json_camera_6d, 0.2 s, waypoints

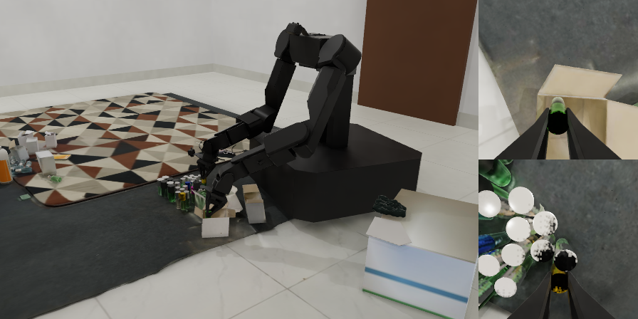R -165 79 2116, -24 87 44, 42 -32 85, 17. L -118 205 1731, -43 87 24, -17 -33 93, 18. Camera 879, 0 -94 -34
{"right": {"position": [-0.165, 0.079, 2.116], "rotation": [-0.876, -0.386, 0.289, 0.420, -0.317, 0.850], "gripper": 0.017}, "left": {"position": [-0.118, 0.205, 1.731], "rotation": [-0.887, -0.359, -0.291, -0.169, -0.335, 0.927], "gripper": 0.018}}

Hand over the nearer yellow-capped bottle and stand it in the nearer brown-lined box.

{"right": {"position": [-0.171, 0.074, 2.112], "rotation": [-0.872, -0.398, 0.286, 0.420, -0.306, 0.855], "gripper": 0.011}, "left": {"position": [-0.125, 0.211, 1.731], "rotation": [-0.889, -0.356, -0.287, -0.168, -0.327, 0.930], "gripper": 0.005}}
